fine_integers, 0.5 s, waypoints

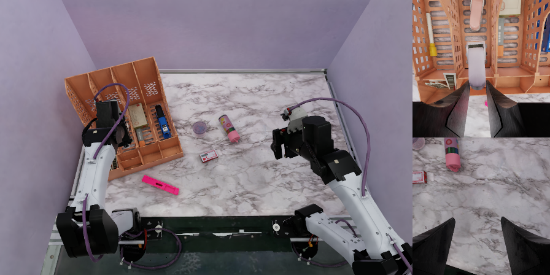R 245 -216 208, 73 27 -63, 34 -94 0, 67. L 290 345 154, 58 18 -80, 30 -95 0, 22. Camera -146 58 961, 48 -2 -88, -2 -100 2
24506,-21605,20757,-26699,-4648,-12620,6722,29026,34484,15424,-28582,-4471,-9603,2204

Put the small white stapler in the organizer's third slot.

24547,-21995,20162,-27035,-4508,-12369,6716,30823,35276,16912,-27874,-4710,-10657,0
